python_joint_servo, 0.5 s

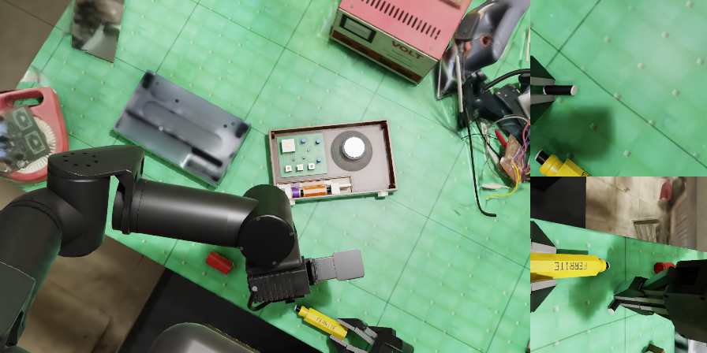R joints -15 -61 81 -92 -14 -18 22, 167 -144 21, -1 79 -61, 100 1 0, 25. L joints -30 19 -77 -93 92 68 60, 211 -7 16, 5 -7 -100, -78 -62 0, 9. Camera 202 35 1059, 14 8 -99, 48 -88 0
right.servo_j([-0.265, -1.060, 1.419, -1.598, -0.250, -0.322, 0.388])
right.gripper.move(0.025)
left.servo_j([-0.529, 0.326, -1.336, -1.629, 1.608, 1.191, 1.050])
left.gripper.move(0.009)

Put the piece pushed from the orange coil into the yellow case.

right.gripper.move(0.000)
left.servo_j([-0.534, 0.326, -1.345, -1.629, 1.616, 1.183, 1.050])
left.gripper.move(0.000)
